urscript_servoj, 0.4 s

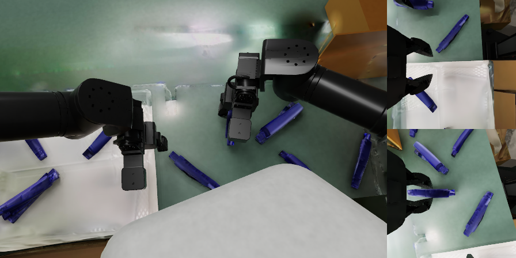R joints -58 -37 77 -87 33 -24 79, 421 -131 49, -1 0 -100, 27 96 0, 32. L joints 80 147 46 -107 -21 -13 -49, 353 120 58, 0 -1 -100, 7 100 -1, 58. Camera 144 21 869, 30 -4 -95, -13 -99 0
servoj([-1.0094, -0.6373, 1.3362, -1.5183, 0.5767, -0.4239, 1.3766]) # right
rq_move(167) # right
servoj([1.3931, 2.5592, 0.8072, -1.8657, -0.3636, -0.2234, -0.8494]) # left
rq_move(95) # left

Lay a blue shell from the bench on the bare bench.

servoj([-1.0661, -0.6092, 1.4013, -1.5223, 0.6397, -0.6872, 1.3236]) # right
rq_move(255) # right
servoj([1.3269, 2.5702, 0.7557, -1.7193, -0.5454, -0.5401, -0.6775]) # left
rq_move(94) # left
